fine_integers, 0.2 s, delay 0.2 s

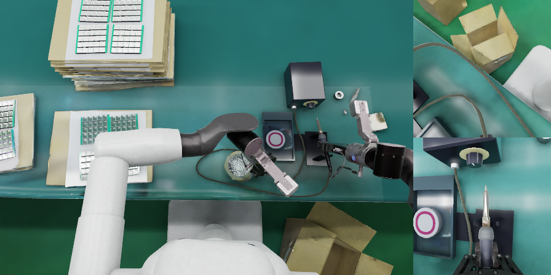R 362 -353 68, 35 24 -91, 2 -97 -25, 16. L 276 -170 47, -25 -39 -89, -67 73 -13, 5. Camera 168 7 992, 23 3 -97, 1 -100 -2
36228,-35311,6838,-28418,432,-5177,1643,27575,-16983,4652,9438,-25600,4028,459

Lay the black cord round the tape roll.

36228,-35311,6839,-28416,434,-5177,144,26396,-17131,3779,9371,-25034,7040,0
